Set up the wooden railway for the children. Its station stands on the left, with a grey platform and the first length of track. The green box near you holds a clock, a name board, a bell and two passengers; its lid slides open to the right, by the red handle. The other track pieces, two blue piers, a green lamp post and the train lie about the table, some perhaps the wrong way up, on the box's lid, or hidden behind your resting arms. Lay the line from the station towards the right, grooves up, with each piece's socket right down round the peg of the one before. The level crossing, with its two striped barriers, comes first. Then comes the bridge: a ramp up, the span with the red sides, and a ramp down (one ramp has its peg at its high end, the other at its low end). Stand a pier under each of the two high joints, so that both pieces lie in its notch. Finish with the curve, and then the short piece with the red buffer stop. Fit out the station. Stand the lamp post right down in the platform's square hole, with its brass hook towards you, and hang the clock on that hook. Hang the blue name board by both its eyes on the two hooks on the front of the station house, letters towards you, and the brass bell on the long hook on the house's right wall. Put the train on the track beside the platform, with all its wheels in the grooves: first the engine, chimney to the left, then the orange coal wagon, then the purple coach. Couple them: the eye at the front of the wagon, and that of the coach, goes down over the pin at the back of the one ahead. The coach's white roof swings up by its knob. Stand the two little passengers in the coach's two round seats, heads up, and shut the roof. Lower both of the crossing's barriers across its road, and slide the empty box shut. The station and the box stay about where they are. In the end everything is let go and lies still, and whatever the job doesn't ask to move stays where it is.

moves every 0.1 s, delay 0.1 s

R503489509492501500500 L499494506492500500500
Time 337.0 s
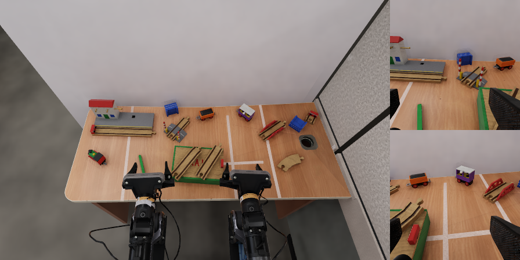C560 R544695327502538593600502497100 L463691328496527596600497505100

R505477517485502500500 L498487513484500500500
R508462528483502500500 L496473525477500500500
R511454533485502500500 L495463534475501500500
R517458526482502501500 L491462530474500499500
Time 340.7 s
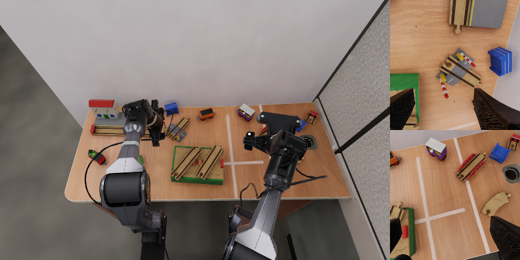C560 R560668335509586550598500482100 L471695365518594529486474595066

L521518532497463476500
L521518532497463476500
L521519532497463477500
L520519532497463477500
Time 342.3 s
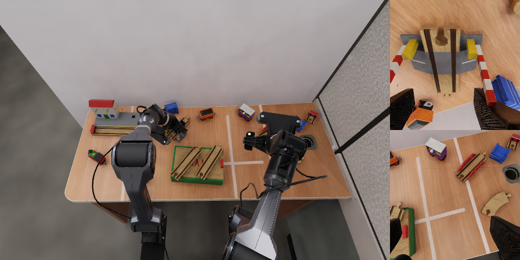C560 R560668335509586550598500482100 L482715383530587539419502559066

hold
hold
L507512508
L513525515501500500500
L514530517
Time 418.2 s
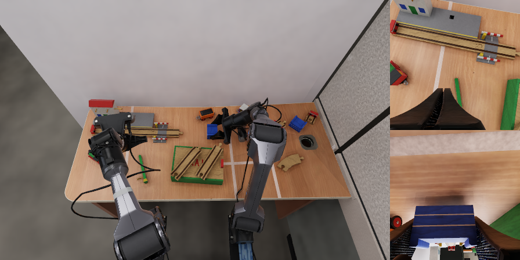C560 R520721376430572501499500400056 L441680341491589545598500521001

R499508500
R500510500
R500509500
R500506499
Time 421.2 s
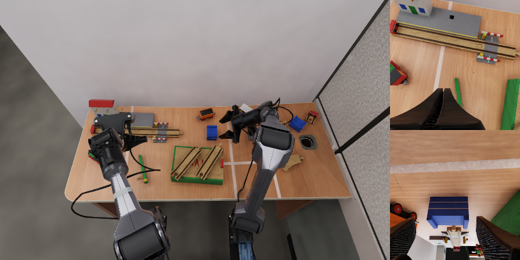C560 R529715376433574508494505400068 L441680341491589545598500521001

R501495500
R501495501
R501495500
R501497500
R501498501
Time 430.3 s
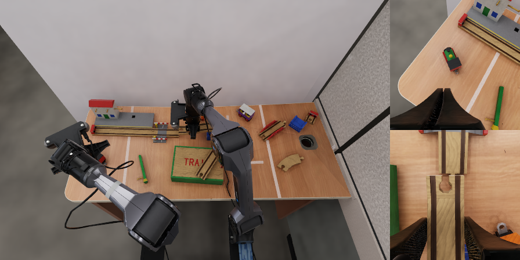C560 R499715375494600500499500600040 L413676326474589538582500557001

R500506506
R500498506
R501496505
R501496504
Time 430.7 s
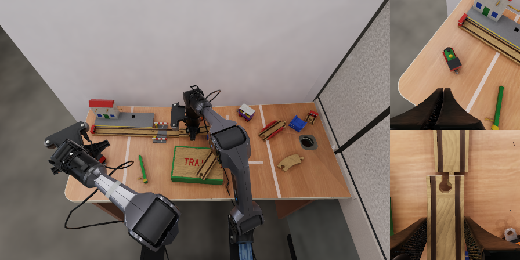C560 R499719375495600498501502600040 L413676326474589538582500557001

R501496504
R500496503
R500497503
R501497502
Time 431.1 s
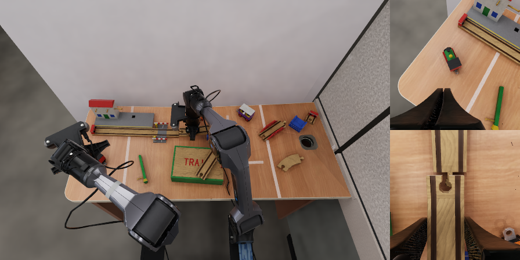C560 R499719375495600499501501600040 L413676326474589538582500557001

R500497502
R500497501
R500497501
R500498501
hold
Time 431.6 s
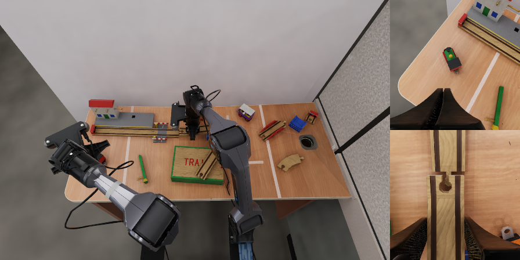C560 R499718376495600500501500600040 L413676326474589538582500557001

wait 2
R498501502
R498504503
R498504502
R499505500
R500505500
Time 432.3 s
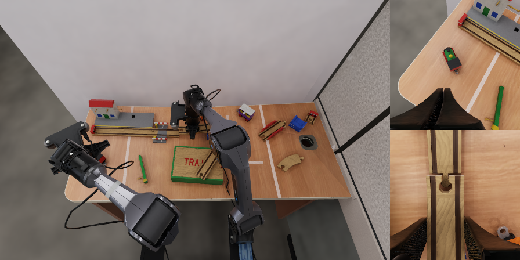C560 R499717377494600501501499600040 L413676326474589538582500557001

R500505500
R500506500
R500506499
R501506499
R501504499
R500503499
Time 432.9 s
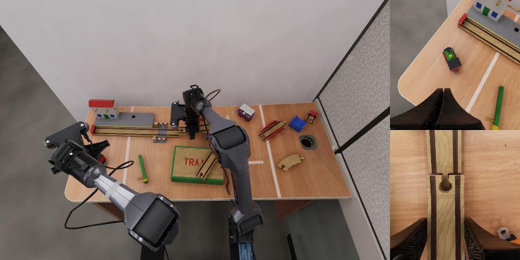C560 R499718377495600501501500600040 L413676326474589538582500557001

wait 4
R500501499
R500503497
R500503497
R500502498
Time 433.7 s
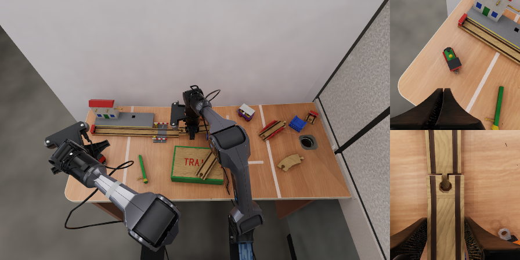C560 R499719377495600501502500600040 L413676326474589538582500557001

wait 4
R500501499
R500503499
R500505499
R500506499
R500506499
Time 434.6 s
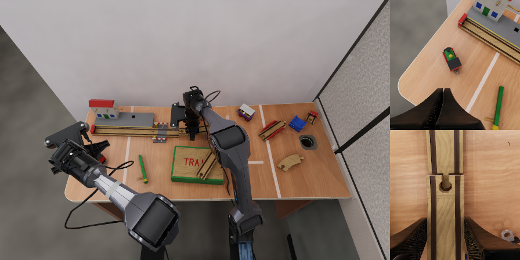C560 R499720376495600501502500600040 L413676326474589538582500557001

R499506500
R499508500
R500510499
R500507499
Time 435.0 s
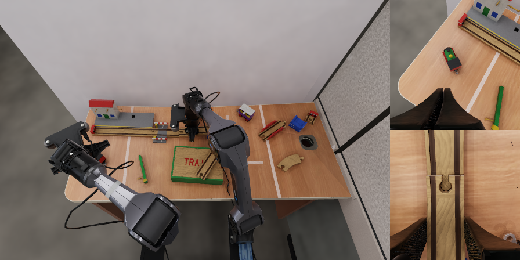C560 R498722376495600501502499600040 L413676326474589538582500557001

R500504500
R500502500
hold
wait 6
R500501500499500500514
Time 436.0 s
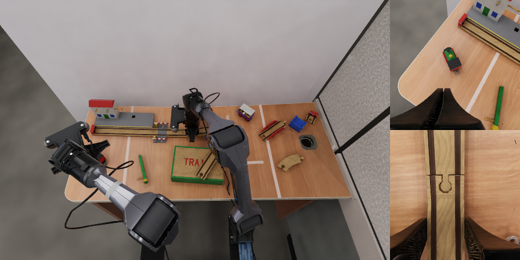C560 R498723376495600501502500600040 L413676326474589538582500557001

R500501500499500500514
R500500500500500500509
R500497501
R500497501
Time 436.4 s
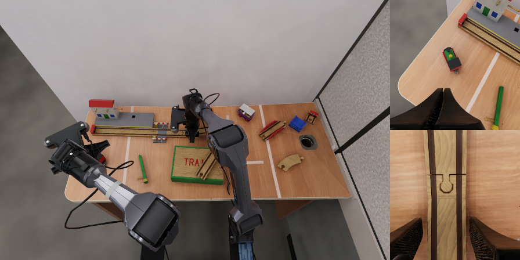C560 R499724376495600499502501600052 L413676326474589538582500557001

R500497501
R500487500
R501477500
R501468500
R502462500
R519472500501510500500
R536483500501520501500
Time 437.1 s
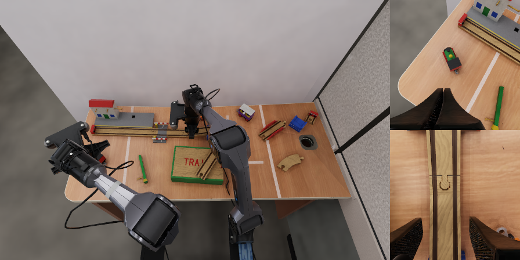C560 R498716377494600501502499600052 L413676326474589538582500557001

R555491502502530502500
R566495503503536502500
R568495506504539502500
R568494507505539502500
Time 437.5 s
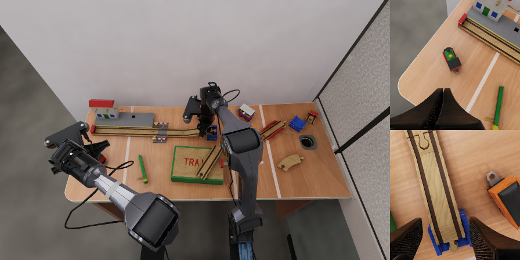C560 R515713377494600504533498594052 L413676326474589538582500557001

R568494506505539502500
R568495505505539502500
R568495505505539502530
R568495505505539502530
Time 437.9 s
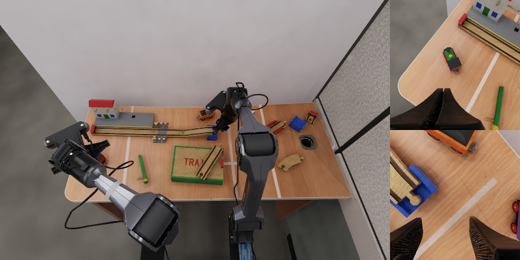C560 R538711379496599512571495570058 L413676326474589538582500557001

R569494505505539502517
R569494504505539502500
R569494505505539502500
R569493507506539502500
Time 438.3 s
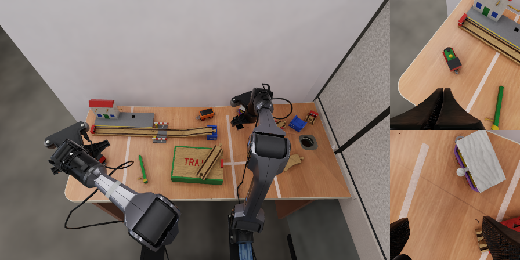C560 R560710380500599517594495532082 L413676326474589538582500557001

R569495507505539502500
R569498506504539502500
R570498505504539502500
R569498504503539502500
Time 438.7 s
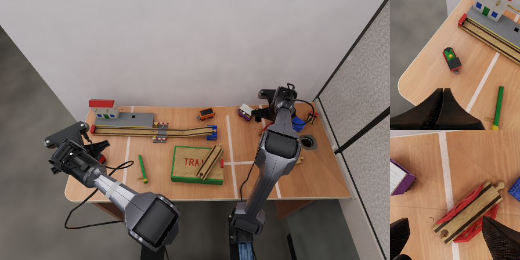C560 R582708383506597522599496488082 L413676326474589538582500557001

R569499502503539502500
R568499501502539503500
R559505501502533503500
R551511502501528503500
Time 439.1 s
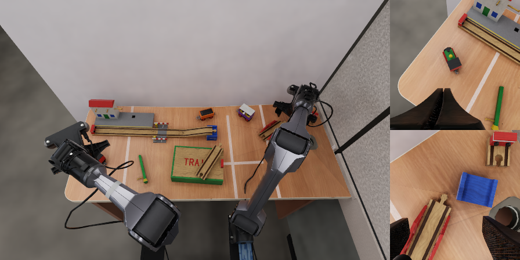C560 R605708385514596522585500447082 L413676326474589538582500557001

R530511500500517502500
R514508499499508501500
R504503497
R502500498
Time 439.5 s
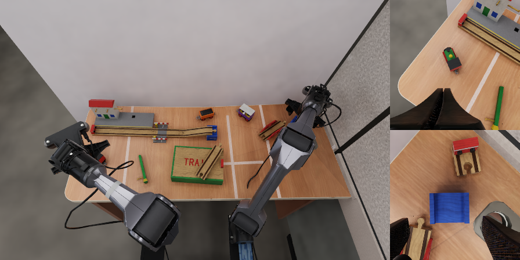C560 R614711386516597520573502432082 L413676326474589538582500557001

R501500498
R501500498
R501500498
hold
hold
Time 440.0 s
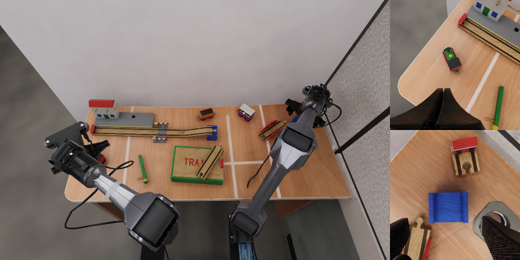C560 R615711385516597520573501432082 L413676326474589538582500557001

hold
hold
R503512502
R505523505
R507531507
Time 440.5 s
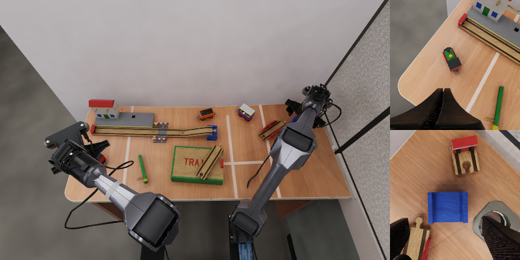C560 R615712385516597519573501432082 L413676326474589538582500557001

R509534509
R507528508
R506521506
R504510505
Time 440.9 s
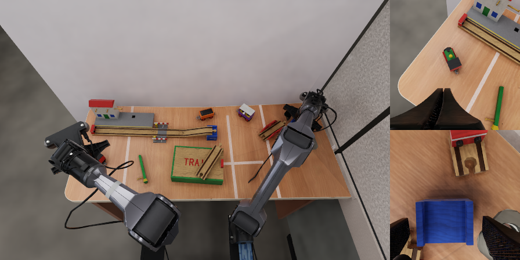C560 R616723387515597518573501432082 L413676326474589538582500557001

R503504504
R503501503
R503500502
R502499502
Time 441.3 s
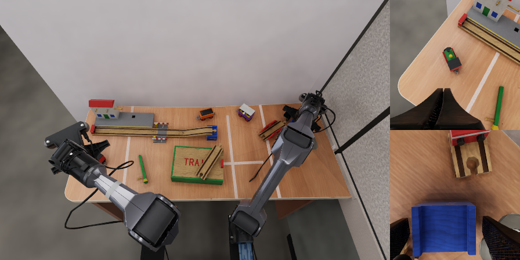C560 R617725387516597518573501432082 L413676326474589538582500557001

R502499502
R502499502
hold
R500500500501501500462
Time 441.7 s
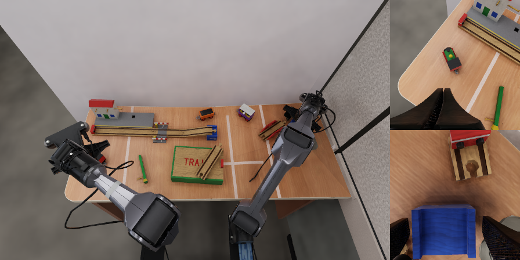C560 R617725388516597519573501432082 L413676326474589538582500557001

R500500500500501500462
R499500500500500500476
R499500499500500500489
R499500499500500500489
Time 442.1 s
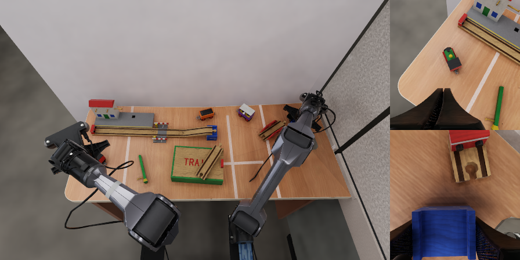C560 R618725388517597520573501432056 L413676326474589538582500557001

R499500499500500500489
hold
hold
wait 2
R495484498499502500490
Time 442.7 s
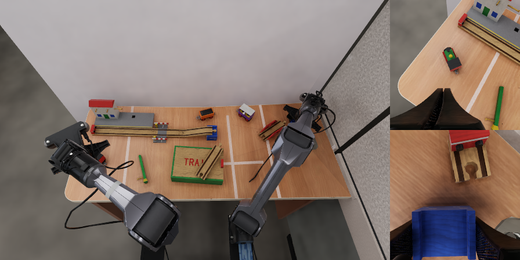C560 R618725388517597520573501432056 L413676326474589538582500557001

R491467497499505500490
R476454494500512501490
R464444494501517500490
R449456493502521500490
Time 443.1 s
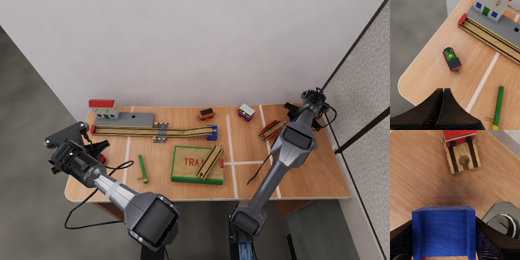C560 R614716386518597516567500425056 L413676326474589538582500557001

R439472490501522500490
R435488487500523501490
R434495487500523501490
R435496487501523500490
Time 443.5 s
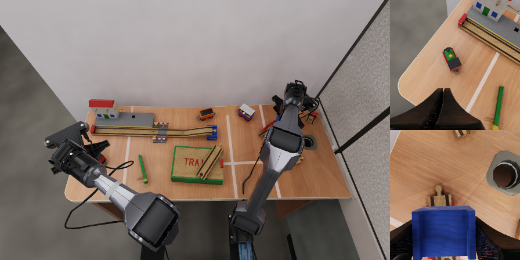C560 R594708382521597512547500412056 L413676326474589538582500557001

R436496487501523500490
R436498488501523500490
R436500487501523500490
R442514487500523500490
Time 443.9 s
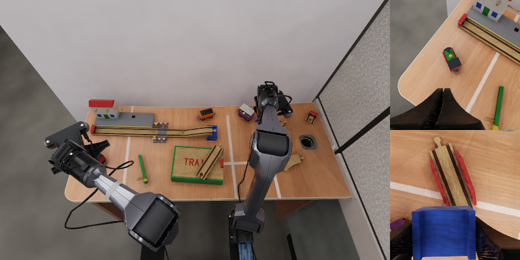C560 R572708379524597507524501403056 L413676326474589538582500557001

R448527487500523500490
R462533491500518500490
R474534496500512500490
R487524501500506500490
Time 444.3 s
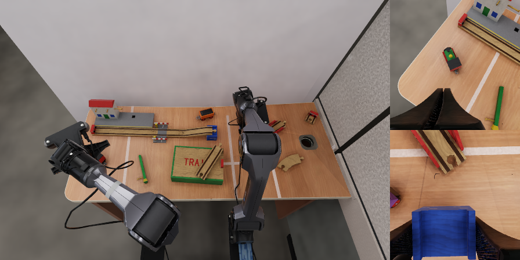C560 R555716374525597501500501400056 L413676326474589538582500557001

R494512502
R498504502
R500502501
R500502501
